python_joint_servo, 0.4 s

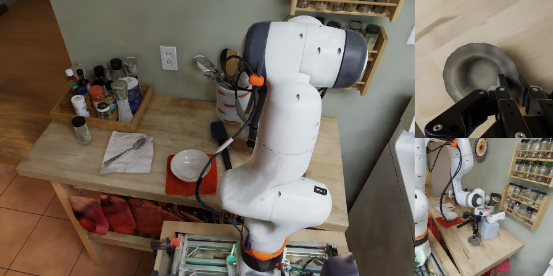R joints -7 1 -3 -157 -30 147 53, 336 -98 35, -19 -25 -95, 56 77 -31, 17. Camera -449 115 964, 70 5 -71, 8 -100 0
arm.servo_j([-0.126, 0.021, -0.048, -2.738, -0.532, 2.571, 0.920])
arm.gripper.move(0.017)

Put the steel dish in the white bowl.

arm.servo_j([-0.101, -0.090, -0.038, -2.743, -0.454, 2.477, 0.850])
arm.gripper.move(0.000)
